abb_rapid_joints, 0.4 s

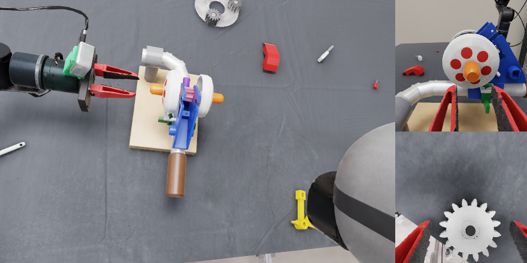R joints -16 94 -28 -61 -75 29, 120 -399 31, 6 -10 -99, 77 -63 11, 68. L joints -14 134 -102 -86 65 118, 421 178 182, -14 -99 0, -99 14 -1, 30. Camera 153 198 700, 31 -25 -92, -10 -97 24
T_ROB_R: MoveAbsJ [-15.9,93.9,-27.9,-61.5,-75.3,29.2], vmax, fine, tool0;
T_ROB_R: g_MoveTo 68.3;
T_ROB_L: MoveAbsJ [-13.6,134.4,-101.8,-85.5,65.4,117.8], vmax, fine, tool0;
T_ROB_L: g_MoveTo 29.7;

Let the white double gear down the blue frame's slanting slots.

T_ROB_R: MoveAbsJ [-16.5,94.9,-29.1,-62.0,-74.8,29.2], vmax, fine, tool0;
T_ROB_R: g_MoveTo 69.4;
T_ROB_L: g_MoveTo 30.2;
